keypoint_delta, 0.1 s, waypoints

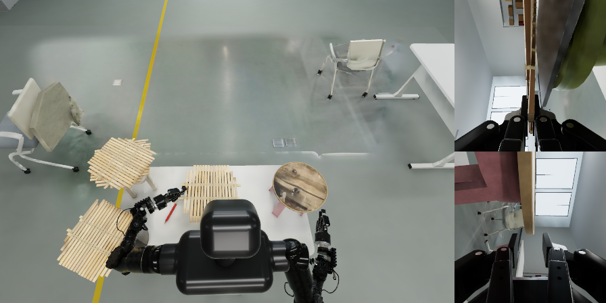R 524 1180 347, 23 5 97, 1 -100 5, 31. L -215 1146 461, 84 5 54, -4 100 -2, 7. Camera 1431, 1 85 52, 100 -2 0

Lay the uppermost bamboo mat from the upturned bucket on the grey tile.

R500501499500503501500494501 L500515505499511497501525499
